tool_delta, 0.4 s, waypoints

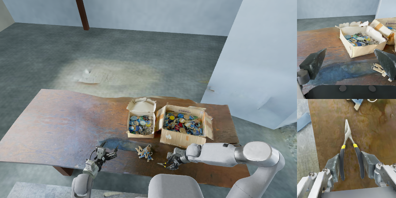R 169 1148 412, -40 91 8, 22 1 98, 43. L -216 988 493, 33 26 91, 94 0 -34, 88. Camera 1188, 2 74 67, 100 -3 0

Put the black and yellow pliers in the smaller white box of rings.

R529516472499501500457
